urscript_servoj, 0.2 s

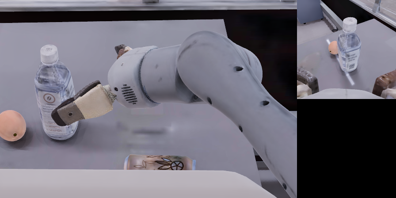R joints -14 14 45 77 31 45 -46, 562 58 161, 42 78 -47, 88 -47 0, 162. Camera -37 -54 715, 71 0 -70, 1 -100 0
servoj([-0.2475, 0.2391, 0.7865, 1.3359, 0.5496, 0.7874, -0.8106])
rq_move(1)

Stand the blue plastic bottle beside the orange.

servoj([-0.2599, 0.2301, 0.7840, 1.3298, 0.5547, 0.7967, -0.8127])
rq_move(0)
